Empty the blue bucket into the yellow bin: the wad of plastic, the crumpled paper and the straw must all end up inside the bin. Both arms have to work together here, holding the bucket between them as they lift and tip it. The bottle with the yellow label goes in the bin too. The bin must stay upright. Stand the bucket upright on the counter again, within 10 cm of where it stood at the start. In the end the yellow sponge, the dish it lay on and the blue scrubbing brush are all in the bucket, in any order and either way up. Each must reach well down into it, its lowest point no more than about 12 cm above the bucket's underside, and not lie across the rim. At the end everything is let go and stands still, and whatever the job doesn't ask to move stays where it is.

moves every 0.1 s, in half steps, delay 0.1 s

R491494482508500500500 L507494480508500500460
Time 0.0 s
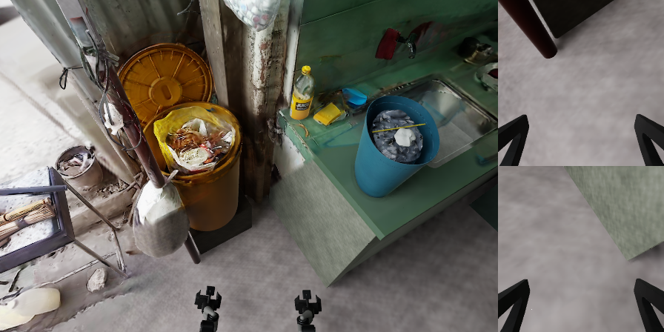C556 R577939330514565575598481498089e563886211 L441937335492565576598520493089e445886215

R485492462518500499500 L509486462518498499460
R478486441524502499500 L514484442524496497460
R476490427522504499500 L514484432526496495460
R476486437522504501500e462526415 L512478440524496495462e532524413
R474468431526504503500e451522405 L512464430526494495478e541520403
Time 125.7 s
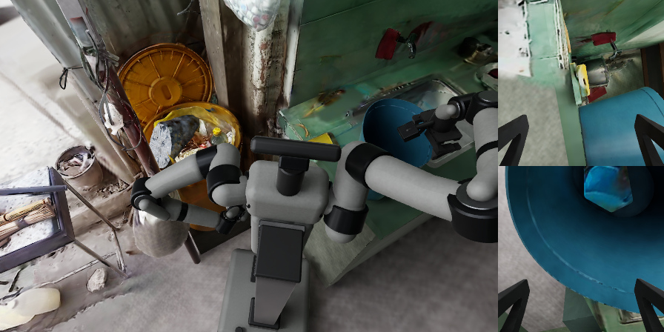C556 R629674384511599503481499598090e591607302 L518744403563489577503401484089e423693356

B496498481
B496498481
B496498481
B496498481
B496498482
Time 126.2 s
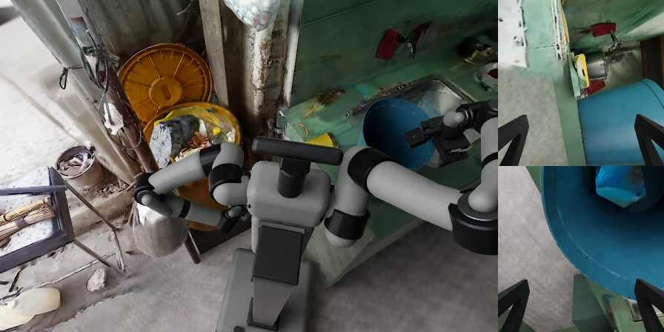C556 R631674377511599503486499599090e590607297 L522744402567489573502401484089e425693360

B496498481
B495498481
B495497481
B495497481
B496497481
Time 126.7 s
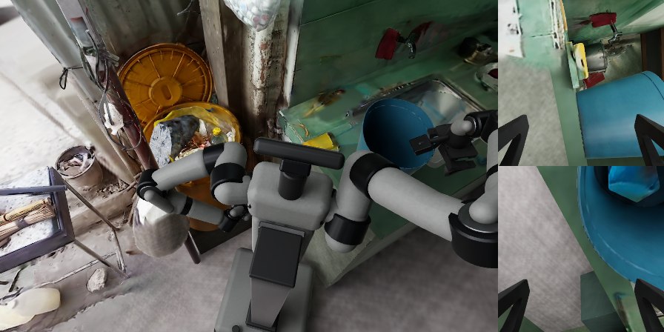C556 R634674370511599502491499600090e588607292 L526744401571489570501401484089e427693363

B496498481
B496498481
B496498481
B496498482
B496498482
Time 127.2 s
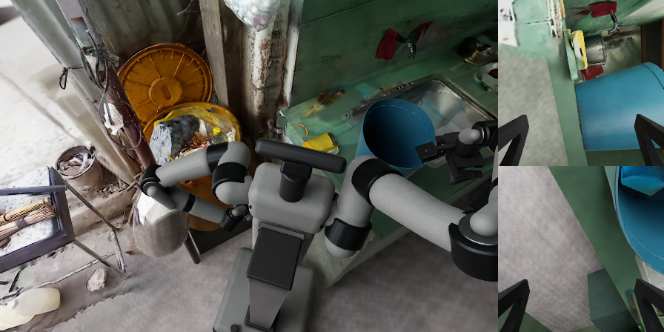C556 R636674363511599502497499600090e586607288 L529744399574489566500401484089e429693367

B496498481
B496498481
B496498481
B496498481
B496498481
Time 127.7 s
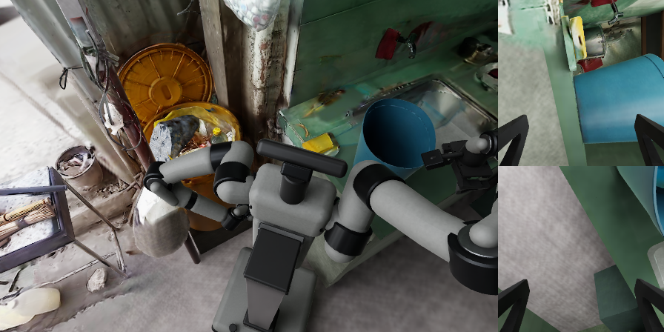C556 R637674356511599501502499600090e584607283 L533744398577489562499401484089e431693370

B496498481
B496498481
B496498481
B496498481
B496498481
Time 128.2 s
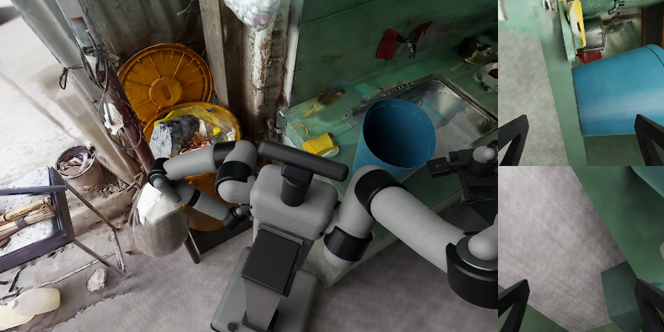C556 R639674349511599501507499600090e582607279 L536744396580489558499401484089e433693374

B496498481
B496498481
B495498482
B495498481
B495498482
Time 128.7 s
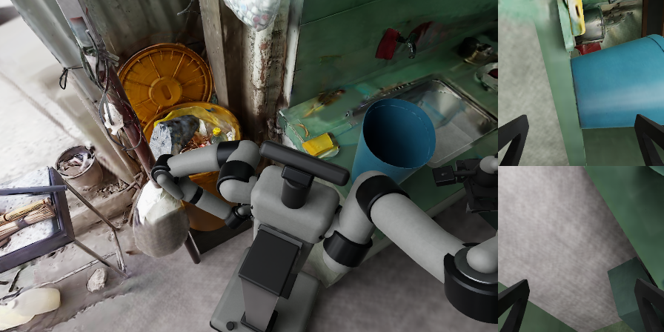C556 R640674342511599500512499599090e580607275 L540744394583489554498401484089e436693377

B497498487
B498499492
hold
hold
hold
